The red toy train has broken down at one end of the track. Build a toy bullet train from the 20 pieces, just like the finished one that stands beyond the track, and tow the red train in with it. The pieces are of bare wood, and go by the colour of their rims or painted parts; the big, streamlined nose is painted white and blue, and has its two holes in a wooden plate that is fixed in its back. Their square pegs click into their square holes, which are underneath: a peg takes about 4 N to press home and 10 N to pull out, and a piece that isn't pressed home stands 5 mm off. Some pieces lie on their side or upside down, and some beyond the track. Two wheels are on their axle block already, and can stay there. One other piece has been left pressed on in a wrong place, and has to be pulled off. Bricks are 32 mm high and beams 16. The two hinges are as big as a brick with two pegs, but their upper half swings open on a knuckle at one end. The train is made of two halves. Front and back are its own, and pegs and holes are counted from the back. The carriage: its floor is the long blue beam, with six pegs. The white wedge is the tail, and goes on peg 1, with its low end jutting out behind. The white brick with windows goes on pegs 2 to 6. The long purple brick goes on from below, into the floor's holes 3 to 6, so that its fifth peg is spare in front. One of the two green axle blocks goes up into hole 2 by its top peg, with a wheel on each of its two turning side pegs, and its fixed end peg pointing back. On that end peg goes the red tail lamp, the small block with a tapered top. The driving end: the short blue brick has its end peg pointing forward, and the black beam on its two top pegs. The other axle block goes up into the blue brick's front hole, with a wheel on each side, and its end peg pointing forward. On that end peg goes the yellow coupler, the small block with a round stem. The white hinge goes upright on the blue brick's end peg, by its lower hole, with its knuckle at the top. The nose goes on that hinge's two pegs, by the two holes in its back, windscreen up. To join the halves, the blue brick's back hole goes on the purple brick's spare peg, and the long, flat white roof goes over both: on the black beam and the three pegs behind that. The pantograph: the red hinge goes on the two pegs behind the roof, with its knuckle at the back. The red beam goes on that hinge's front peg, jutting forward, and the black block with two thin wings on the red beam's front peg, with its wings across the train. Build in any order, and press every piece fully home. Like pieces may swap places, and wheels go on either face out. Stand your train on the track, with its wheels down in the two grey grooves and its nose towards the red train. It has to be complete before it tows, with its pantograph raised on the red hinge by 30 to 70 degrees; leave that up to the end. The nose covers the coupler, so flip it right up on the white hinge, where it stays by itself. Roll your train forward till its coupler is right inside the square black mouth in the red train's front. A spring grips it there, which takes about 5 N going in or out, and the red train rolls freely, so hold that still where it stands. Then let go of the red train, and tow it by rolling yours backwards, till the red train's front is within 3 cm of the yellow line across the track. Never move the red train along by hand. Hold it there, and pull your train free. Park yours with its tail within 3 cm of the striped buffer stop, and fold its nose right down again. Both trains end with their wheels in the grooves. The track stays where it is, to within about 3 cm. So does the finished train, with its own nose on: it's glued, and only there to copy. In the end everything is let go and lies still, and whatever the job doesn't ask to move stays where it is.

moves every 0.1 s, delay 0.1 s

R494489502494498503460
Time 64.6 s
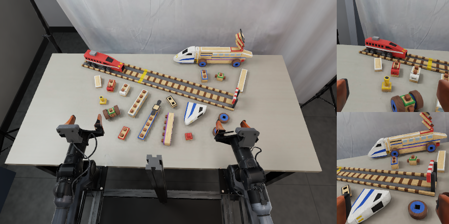C559 R555678344490523597597523505100 L413675351500515599600496501100

R487479505487496505460
R481471510483495507467
R477469513481495508486
R474473519480496507495
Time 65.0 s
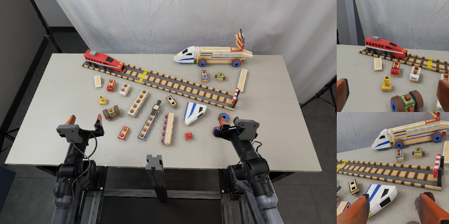C559 R551673346484536592596528505055 L413675351500515599600496501100

R471476522479497505500
R469481526480499503500
R470484528481502501500
R476489524486502500500
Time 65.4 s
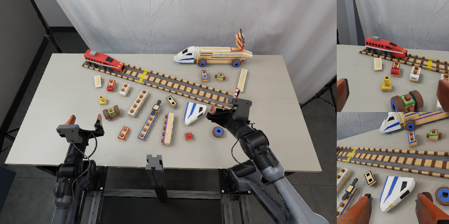C559 R541666353477556580593536501052 L413675351500515599600496501100

R475493523488502499500
R471496524488502498500
R468497525487503498500
R467500525488504498500
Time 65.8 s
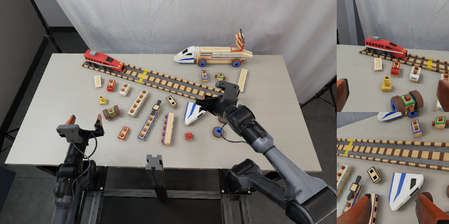C559 R532665361480569570593535493052 L413675351500515599600496501100

R466504524489504497500
R465507523490504496500
R465508522492504495500
R465511520493504495500
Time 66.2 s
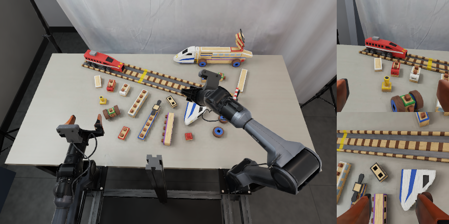C559 R521668369485579559594530484052 L413675351500515599600496501100

R466512519493504495500
R466515516494505495500
R465517514495505495500
R466518513496505494500
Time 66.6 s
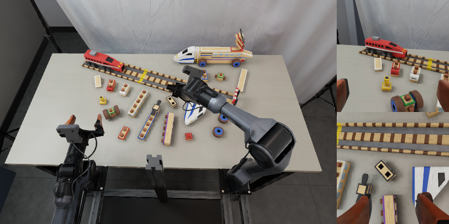C559 R509674375492585552595523477052 L413675351500515599600496501100

R466520512496505494500
R467521510497505494500
R468522508498505494500
R469524506498505494500
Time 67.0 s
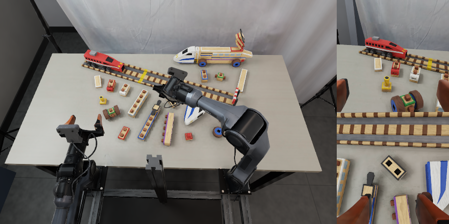C559 R497682378500588548594516471052 L413675351500515599600496501100

R469525505499505494500
R470525503499505494500
R472527501500506493500
R475526500501505494500
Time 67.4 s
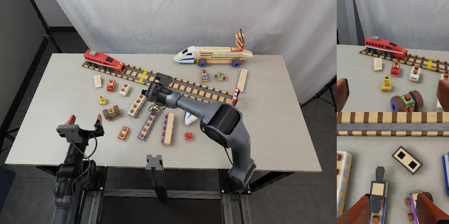C559 R486692379507589545594509467052 L413675351500515599600496501100

R478523500502505494500
R483517500502504496500
R489514502502503497500
R493512503502502497500
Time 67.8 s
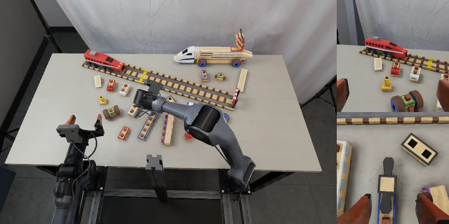C559 R479701379514588545593504463052 L413675351500515599600496501100

R495510504502502497500
R496508504502501498500
R496506504
R496505504501501499500
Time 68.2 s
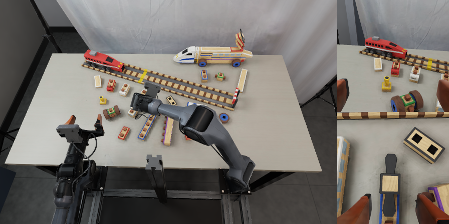C559 R478706379517588545592502461052 L413675351500515599600496501100

R495505504
R495504503502501499500
R496503503
R497501502
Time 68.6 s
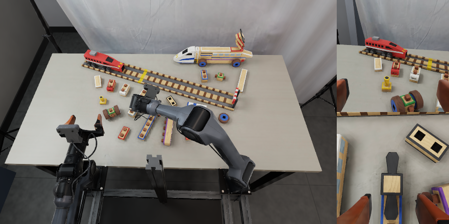C559 R477708380518588544592501460052 L413675351500515599600496501100

R498498502
R499497503
R499497503
R499497503
R499497503
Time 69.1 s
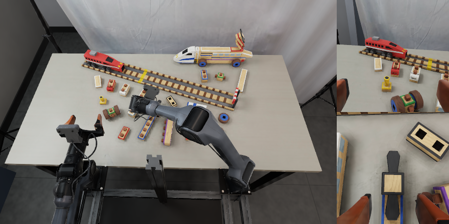C559 R477709380519587545592501460052 L413675351500515599600496501100

R499497502
R499498501
hold
hold
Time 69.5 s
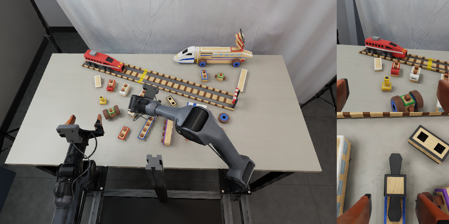C559 R476708380519587546592501460052 L413675351500515599600496501100

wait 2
R502507504
R504512507
R504515509
R505515510
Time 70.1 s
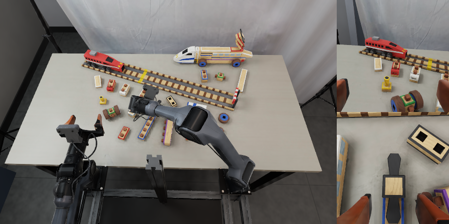C559 R477710381520587546592500460052 L413675351500515599600496501100

R505514509
R505511507
R504510506
R504510506
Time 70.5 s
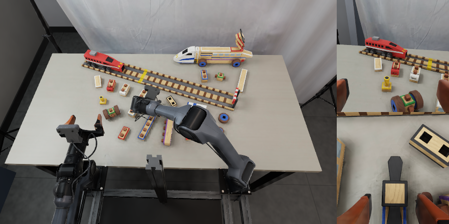C559 R477713383519587546592501460052 L413675351500515599600496501100

R504510507
R504510507
R504508505
R503506504
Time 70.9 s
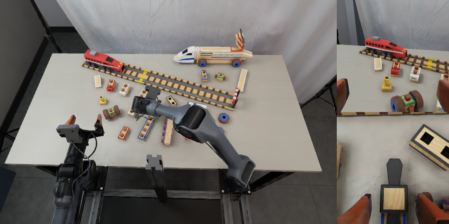C559 R478715384520587546592500460052 L413675351500515599600496501100

R503505503499500500494
R503504503499500500494
R503503503499500500469
R502502503500500501471
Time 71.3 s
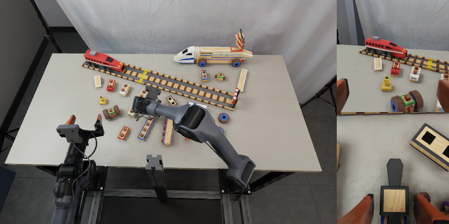C559 R478716384520587546592500460040 L413675351500515599600496501100

R501502502500500501485
R501502501500500500488
R502502500499500500488
R502502500500500500488
R502502500
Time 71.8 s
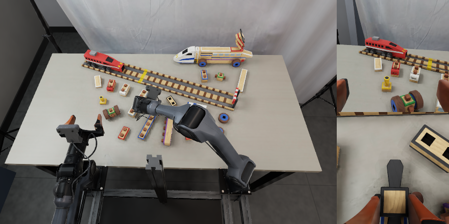C559 R478716385520587546592501460030 L413675351500515599600496501100

R502502500
hold
hold
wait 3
R502490500 L507499501495504504460
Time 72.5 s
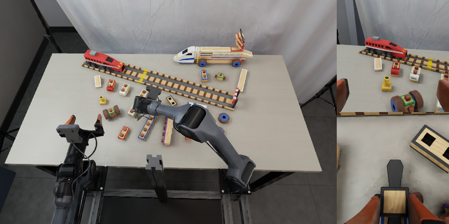C559 R478716385519587546592501460030 L413675351500515599600496501100

R502479499499501500490 L513498502490508507460
R507471493494504505490 L520499503486512510462
R510463486489507510490 L523501503484514510481
R509460480487508516490 L526502503485516510493
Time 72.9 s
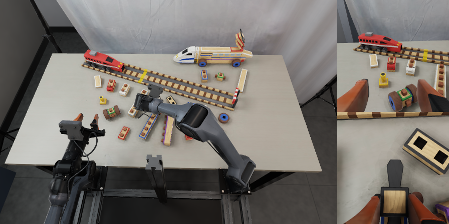C559 R481714384519589542590501457030 L417674351507524597600504492051

R508463477486508517490 L527503502485517509500
R506467475486508518490 L529502501486518509500
R503468474487508518490 L530501500487519508500
R501468473487507519490 L531500500489520508500
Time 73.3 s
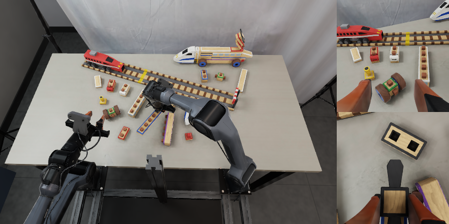C559 R485704378507596527583509445030 L425675352520540589595513473048

R499467474488507520490 L532499499489521507500
R498466474488506521490 L533498498490522506500
R497465474489506521490 L534497498491523505500
R495465474489506522490 L535495497493524504500
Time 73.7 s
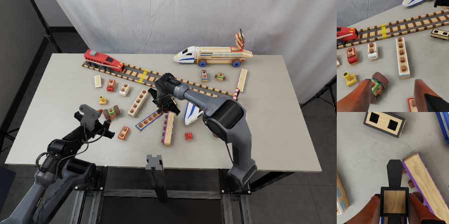C559 R488696370489599513574516435030 L435674351534552578585518451048

R494464474490507522490 L537493497494525503500
R494464475490507523490 L538492496495525502500
R493464475491507523490 L537492495496524502500
R493465476492507523490 L538490494497525501500
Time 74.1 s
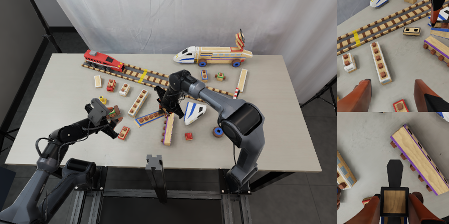C559 R489688362469595502562522425030 L445672350550558564568520429048

R493465477492507523490 L538489493497525500500
R494466478492508523490 L539488493498525499500
R494466479493509523490 L539487492499525499500
R495467481493509523490 L539486492500525497500
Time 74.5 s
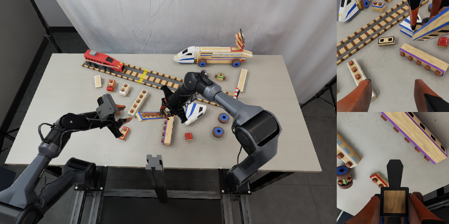C559 R490681355449586497547525415031 L456668349563560548547519414048

R495468482493510523490 L538485491501525496500
R496470485494510522490 L537484491501525495500
R497472487495510520490 L535485491502523495500
R496476491497507516490 L527488492501518495500
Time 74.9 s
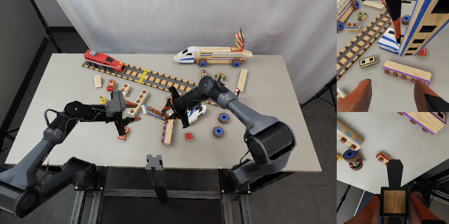C559 R490675349432573498529524408031 L466663347575558532524521405048

R496478494498506514490 L523490493501515495500
R496480495499506513490 L520490494500513495500
R497481496500505512490 L519491493500512496500
R497482496500504510490 L517492494500510496500
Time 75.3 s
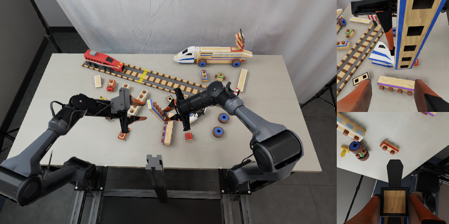C559 R491672347423564501518522404031 L472661347581555522510523403048

R496483497501503509490 L514493494500509496500
R496484497501502507490 L512494495499507496500
R497483497500504509490 L509496495499505497500
R499482497499506512490 L507497495498504498500
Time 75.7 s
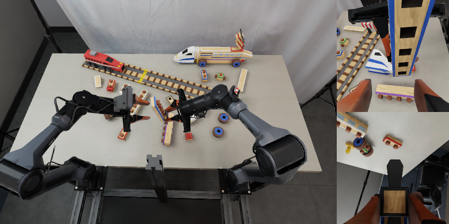C559 R491670347420560503512522403031 L475660346583553517504524403048

R500482497498508514490 L505498496498503498500
R498483498500506511490 L505498496498503499500
R496484499502503508490 L504499496498502499500
R496485500503501505490 L504499496498502498500
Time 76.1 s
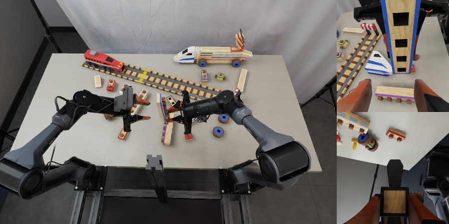C559 R493669346415552509501518402031 L476659346584552516503525403048

R496486500503499504490 L503499497498502499500
R495487499503499503490 L502500498
R495487499503499503490
R495488499503499503490
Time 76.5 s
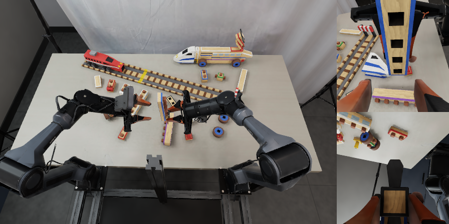C559 R493668346414551510499519402031 L477659345584552513501523403048

R496491499502499502490
R497494499
R498497499
hold
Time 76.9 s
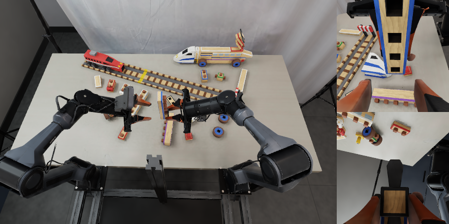C559 R492666346414549511499520402031 L477659345584552513501523403048

hold
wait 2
L509504501500500499500
L516508503499501499500
L514508504
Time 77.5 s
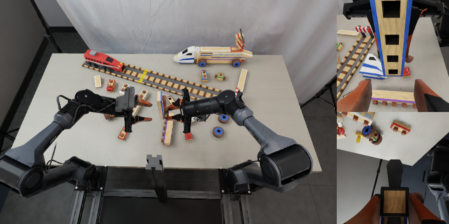C559 R492665346413549511499521402031 L478660344585552511499522402048

L512509507
L511509507500498499500
L511509506
L509509506
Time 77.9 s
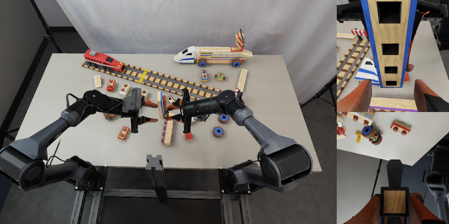C559 R492665346413549511499521402031 L483662345586551509498521402048

L505508504
L504508504
L504508503
L505508503
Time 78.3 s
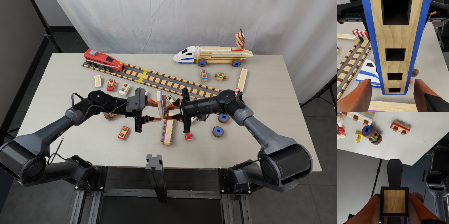C559 R492665346413549511499521402031 L486663346586550510499521402048

L505508503
L503507503
L501506503
L499505503
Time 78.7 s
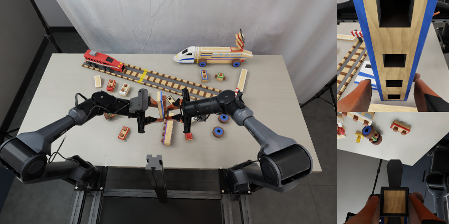C559 R492665346413549511499521402031 L488664346586550510499521402048

L499504503
L498504502500499501469
L498504502500499500469
L498503502500499500483
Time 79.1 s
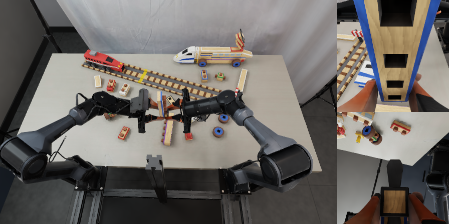C559 R492665346413549511499521402031 L488665346586550510499521402033

L498503502500499501487
L498503502500499501487
L499502501500499501487
L499502501
L499502500
L499502501
L499502500
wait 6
R504503503501501499490 L497504502
R507506506501502497490 L495506504501499502490
R509508507501503496490 L494507503502499503490
R508508507501503496490 L494506504501499503490
R510509508502503496490 L493507505502498503490
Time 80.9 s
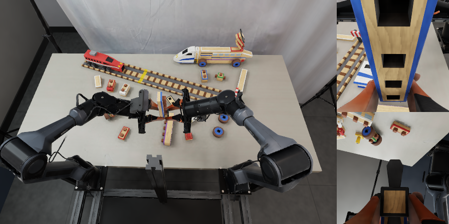C559 R492666346414549511500521402031 L488665346586550510499521402031

R512511510502504495490 L491509507502498504490
R513512511502504495490 L490510508502497504490
R514513512502505494490 L489510509502497504490
R515513514502506494490 L487511510502497505490
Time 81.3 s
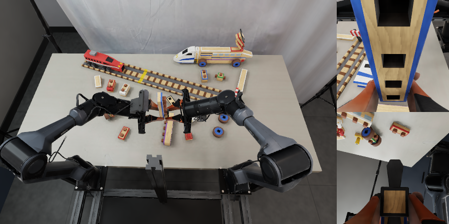C559 R493667346415551511500521402031 L487666346585551511499521402031

R510508510502504496490 L493505505502499503490
R509507508502503496490 L500495501
R508507508501503497490 L502492499
R507506507501503498490 L502491499500501496490
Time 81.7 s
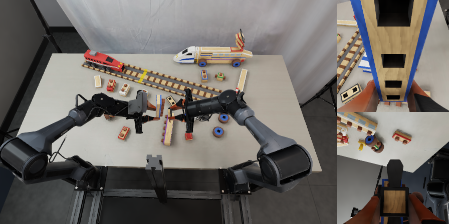C559 R495668348416553513499522402031 L484671349581557515501524403031

R506505506501503498490 L503491499500501496490
R505505505501503498490 L503490498500501496490
R505505505501503498490 L505488498500501496490
R505505505501503498490 L505488498500501496490
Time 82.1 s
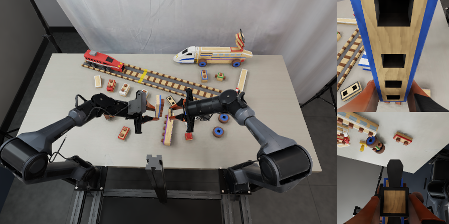C559 R496668348417553514498522403031 L483672349581557515502524403031

R504505504 L504489498500501496490
R502503502 L504490498500502497490
L503492499
L501495500
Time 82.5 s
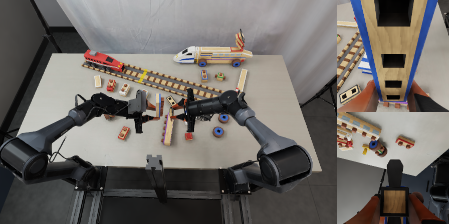C559 R497670349418555516496523403031 L484670349582555514502523403031

hold
hold
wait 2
R498503500501495496490 L494494506502497499490
R497505499503490491490 L487488513504494498490
